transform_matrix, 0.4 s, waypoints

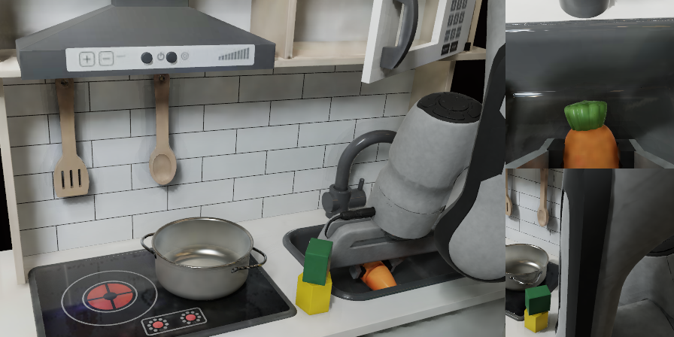R 444 -121 28, 34 -2 -94, -6 -100 0, 34. Camera -112 347 460, 83 -40 -38, -41 -91 6
matrix: 0.938 -0.061 0.340 0.444 -0.057 -0.998 -0.020 -0.121 0.341 -0.001 -0.940 0.028; gripper: 0.034

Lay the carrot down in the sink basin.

matrix: 0.938 -0.062 0.340 0.445 -0.058 -0.998 -0.020 -0.121 0.341 -0.001 -0.940 0.028; gripper: 0.062
